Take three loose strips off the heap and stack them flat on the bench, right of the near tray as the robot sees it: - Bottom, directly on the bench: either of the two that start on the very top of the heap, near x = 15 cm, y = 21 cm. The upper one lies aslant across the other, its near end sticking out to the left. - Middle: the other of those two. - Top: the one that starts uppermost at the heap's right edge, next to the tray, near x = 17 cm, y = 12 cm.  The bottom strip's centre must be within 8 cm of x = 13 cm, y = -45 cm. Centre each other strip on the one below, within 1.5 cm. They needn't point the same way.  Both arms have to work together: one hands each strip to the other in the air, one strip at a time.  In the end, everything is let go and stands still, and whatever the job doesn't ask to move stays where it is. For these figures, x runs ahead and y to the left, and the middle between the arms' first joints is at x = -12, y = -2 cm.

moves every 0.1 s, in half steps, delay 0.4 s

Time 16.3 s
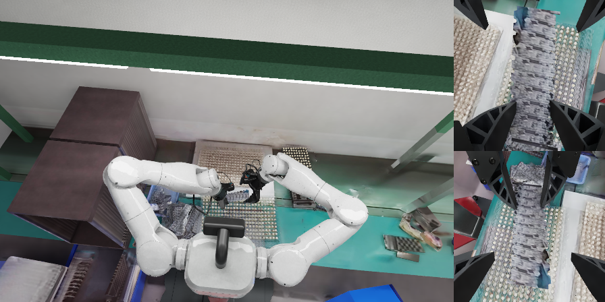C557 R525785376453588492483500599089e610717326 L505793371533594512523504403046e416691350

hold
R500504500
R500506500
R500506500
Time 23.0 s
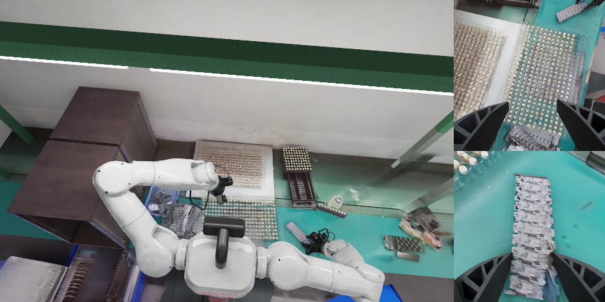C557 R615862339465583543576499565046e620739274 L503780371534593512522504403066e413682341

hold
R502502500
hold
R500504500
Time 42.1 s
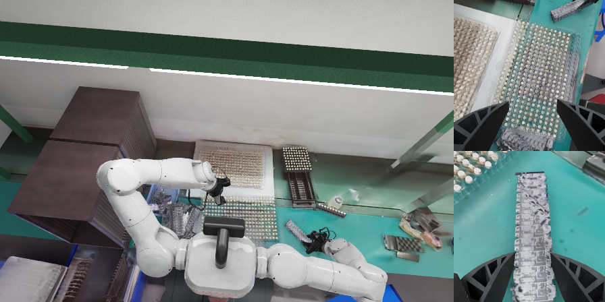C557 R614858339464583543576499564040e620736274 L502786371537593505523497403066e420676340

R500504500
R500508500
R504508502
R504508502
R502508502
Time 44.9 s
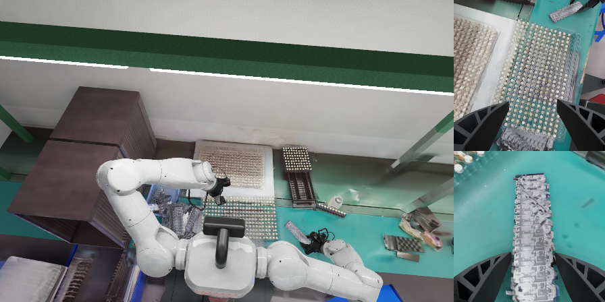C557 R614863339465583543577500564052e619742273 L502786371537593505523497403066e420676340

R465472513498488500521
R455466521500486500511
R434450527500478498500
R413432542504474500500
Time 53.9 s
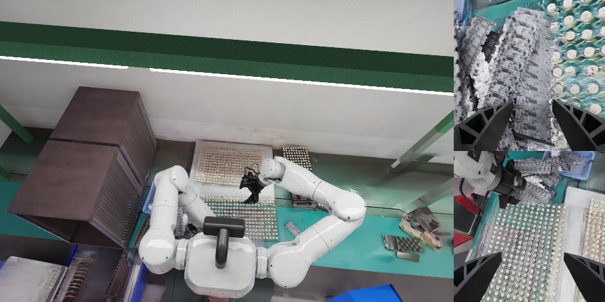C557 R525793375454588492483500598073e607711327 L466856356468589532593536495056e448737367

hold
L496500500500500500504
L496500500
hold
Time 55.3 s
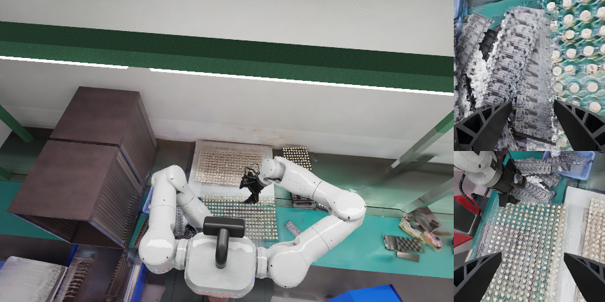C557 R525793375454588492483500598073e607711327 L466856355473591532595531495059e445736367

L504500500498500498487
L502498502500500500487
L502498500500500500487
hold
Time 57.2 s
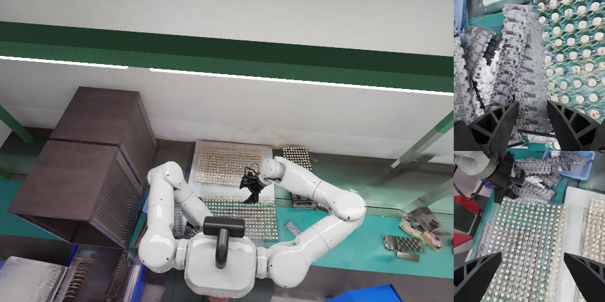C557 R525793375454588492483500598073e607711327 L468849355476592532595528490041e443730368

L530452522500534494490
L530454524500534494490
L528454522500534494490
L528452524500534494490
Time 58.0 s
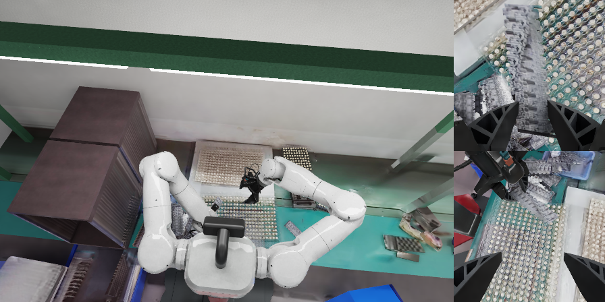C557 R525793375454588492483500598073e607711327 L483831361504594533576518438041e441704364

L528452524500534494490
L530452526499532492490
L530452528499532492490
L528452526500534494490
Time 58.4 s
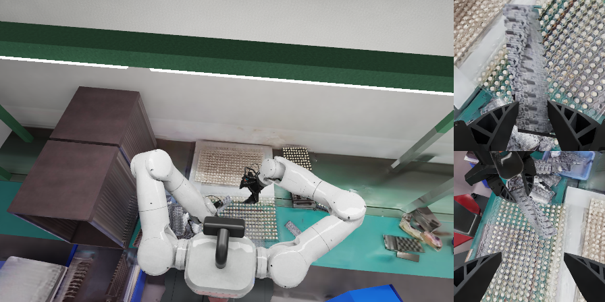C557 R525793375454588492483500598073e607711327 L490822364517594528557514419041e437693359

L528452526502534494490
L530454526502532494490
L528456524500530494490
L522452520500522494490
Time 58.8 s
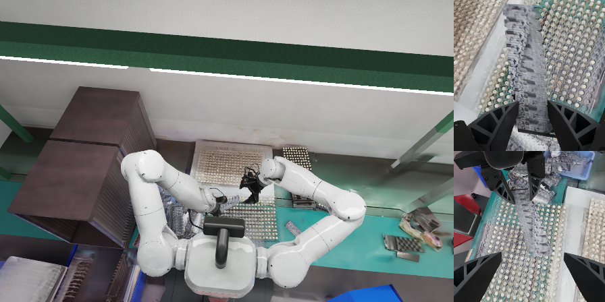C557 R525793375454588492483500598073e607711327 L497813366528594520534510406041e434684353

L513452517502512496490
L509454511502506498490
L505456508
L503472508
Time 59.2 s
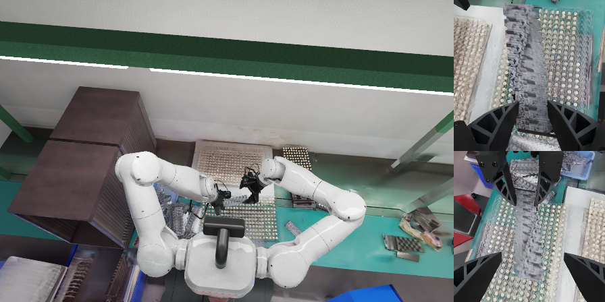C557 R525793375454588492483500598073e607711327 L502804369535593511510508401041e432679349

L500488506
hold
hold
hold
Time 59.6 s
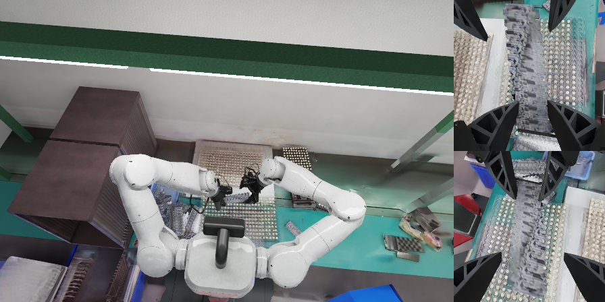C557 R525793375454588492483500598073e607711327 L504796371536593509506508400041e430676344

hold
hold
hold
hold
R500502498
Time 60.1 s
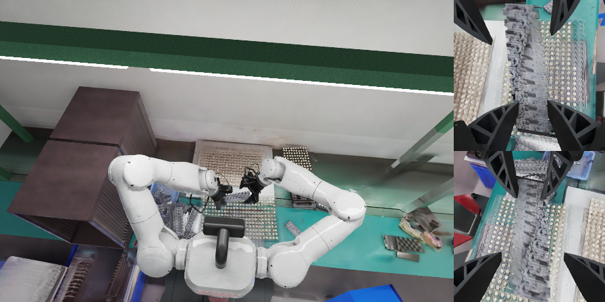C557 R525793375454588492483500598073e607711327 L504795371536593510506508401041e429675344

R500504496
R500506494
R502504496500500500460
R502504498500500500460
R502502498500500500468
R502502500500500500487
R502502500500500498488
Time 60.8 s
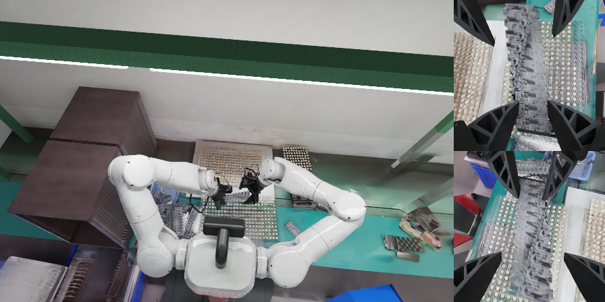C557 R525793375453588492482500598066e607711327 L504795371536593510506508401041e429675344

R502502500500500498488
hold
hold
hold
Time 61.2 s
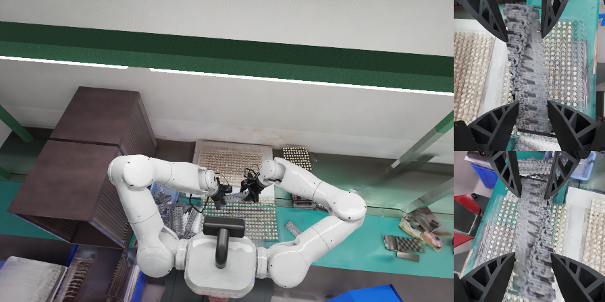C557 R525793374453588492482500598040e608711327 L504795371536593510506508401041e429675344

L500500500500500500526
L500500500500500500526
L498494498500500500518
R496496500 L496490498
R498498500 L490474499
L484460497
L480446499
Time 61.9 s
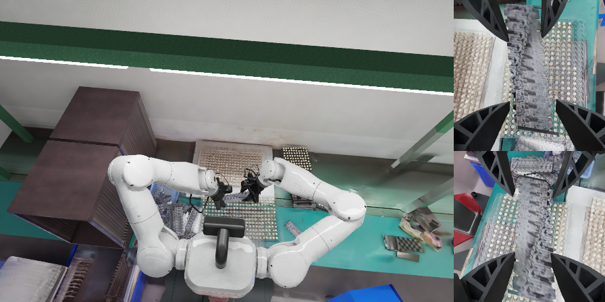C557 R525794374454589492482500598040e608711327 L504795371536593510506508401065e429675343

L476438500
L480444501
L484454503
L492476503
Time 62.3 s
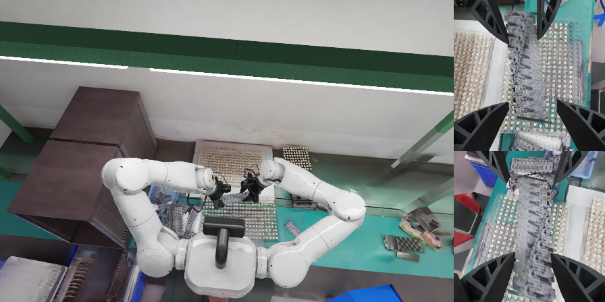C557 R525794374454589492482500598040e607711327 L501789370536593509506507400066e425672339

L498492504
hold
hold
R511506507500504502490e506504494
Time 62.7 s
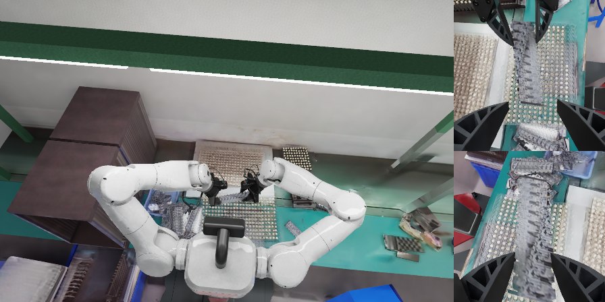C557 R525794374454588492482500598040e607711327 L498779369536593509506508400066e420669330

R546526527500516506490e518512477
R596556545503534508490e533522455
R648588547503548508490e545534433
R689612528501558508490e548544414
R718636494501566508490e547550398
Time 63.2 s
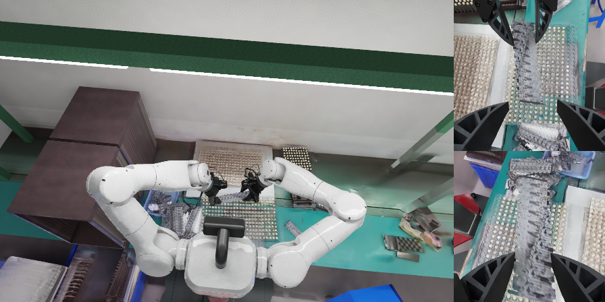C557 R527794376452588493484499599040e609712325 L497779369537593510506508401066e419669330

R731652447501568508490e538554387
R723658397496566504490e527556382
R696654357494562502490e514554385
R656642334494556502490e504548393
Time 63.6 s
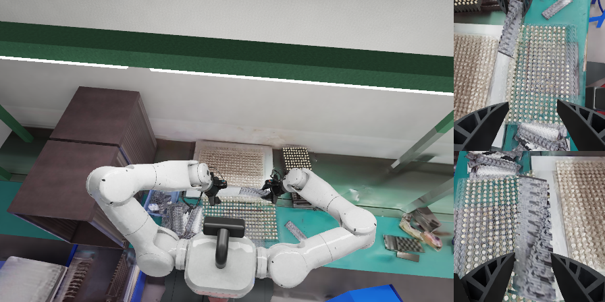C557 R558812384448584514519496598040e617719311 L497779369537593510506508401066e419669330

R616618331492546501490e495538410
R576584360492534499490e493530426
R535556409498522500490e493524452
R512530451496510500490e497510480
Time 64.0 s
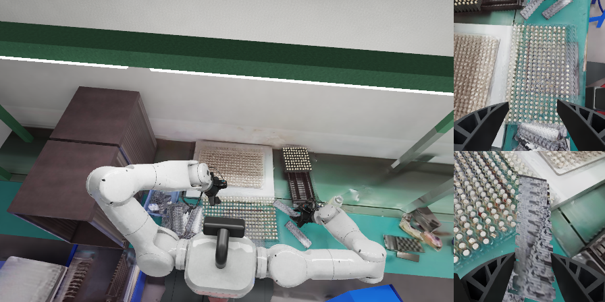C557 R600843364456582537560497580040e622730289 L497779369537593510506508401066e419669330

R502504496
hold
hold
hold
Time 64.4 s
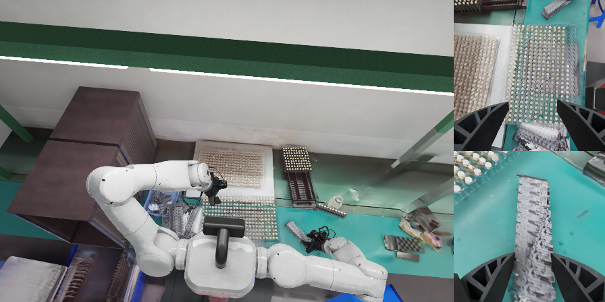C557 R614858340464583542576499566040e621735276 L497779369537593510506508401066e419669330

R500504498
R500506498
R500508500
R502508500
R502508498
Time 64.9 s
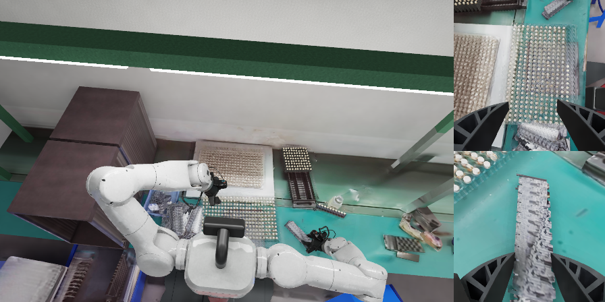C557 R614858340465583542576499565040e621735276 L497779369537593510506508401066e419669330

R500508498
R500510498
R500510498
R500510498
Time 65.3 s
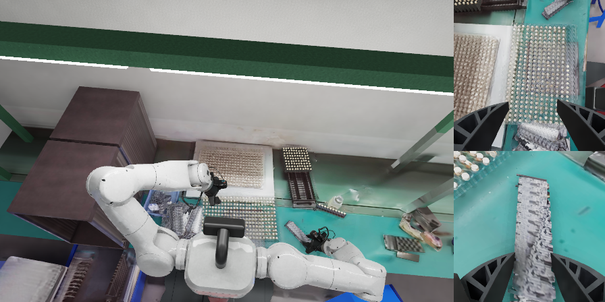C557 R614860340465583542576499565040e621736277 L497779369537593510506508401066e419669330

R500506498
R500506500
R500506500
R500506500
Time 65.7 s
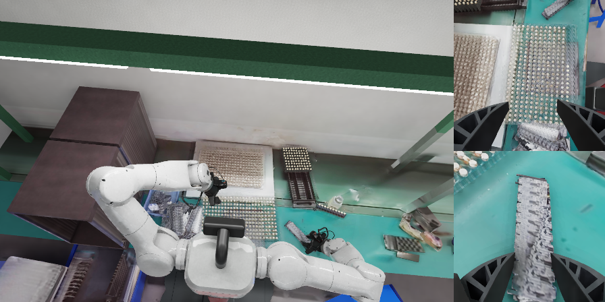C557 R614861340465584542576499565040e620739275 L497779369537593510506508401066e419669330

R500504498
hold
hold
hold
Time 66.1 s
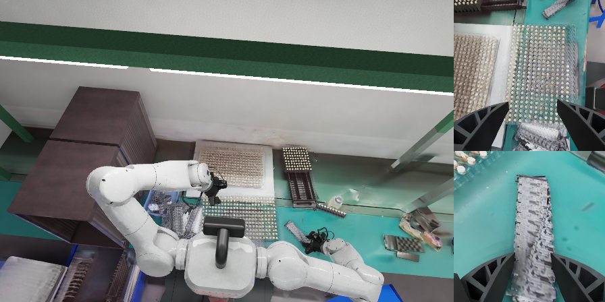C557 R614862340465583542576499565040e619741274 L497779369537593510506508401066e419669330

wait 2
R500500500500498500514
R500500500500498500514
R500498500500500500510
R500494500
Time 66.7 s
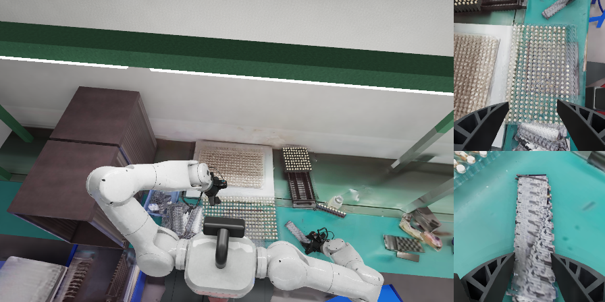C557 R614863340465583542576499565040e619741273 L497779369537593510506508401066e419669330

R500478502
R500464502
R505452492
R513444485
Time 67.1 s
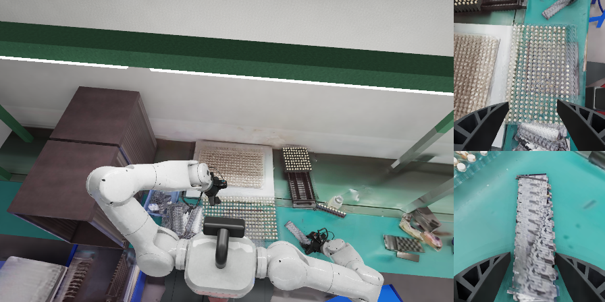C557 R614863339465584542576500565053e619740273 L497779369537593510506508401066e419669330

R532424476
R536414467
R534428473
R525448482
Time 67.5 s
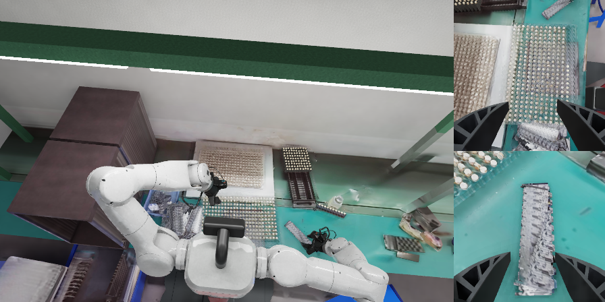C557 R614857338464584540575500567053e620735273 L497779369537593510506508401066e419669330

R511474491
R504492498
hold
hold
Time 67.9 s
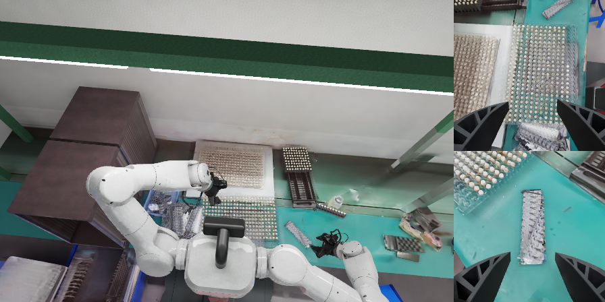C557 R621841331464584542576500566053e614733255 L497779369537593510506508401066e419669330

hold
hold
hold
hold
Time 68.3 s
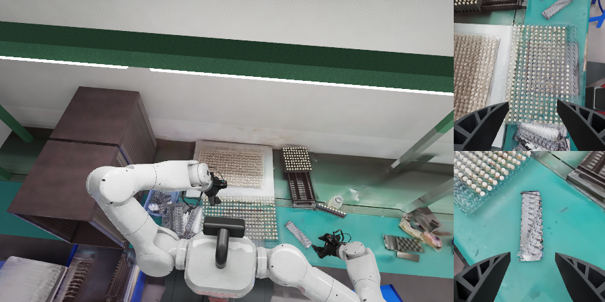C557 R622839331464583542576499565053e613733253 L497779369537593510506508401066e419669330

hold
hold
hold
hold
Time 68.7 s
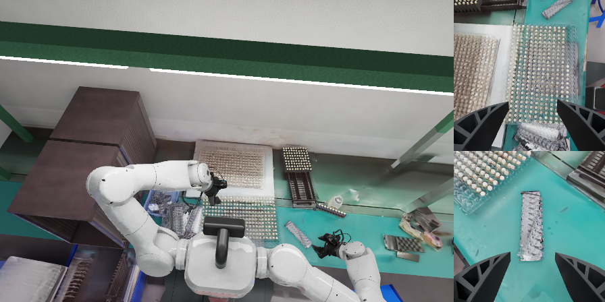C557 R622839331464583542576499565053e613733253 L497779369537593510506508401066e419669330

hold
hold
hold
hold
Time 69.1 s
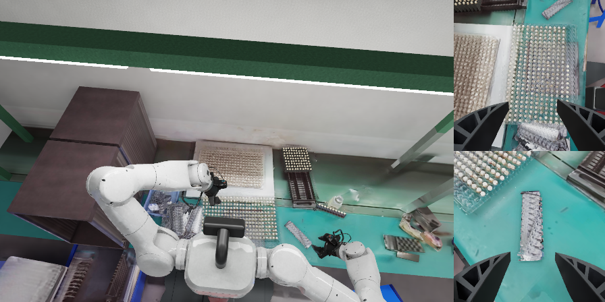C557 R622839331464583542576499565053e613733253 L497779369537593510506508401066e419669330

done
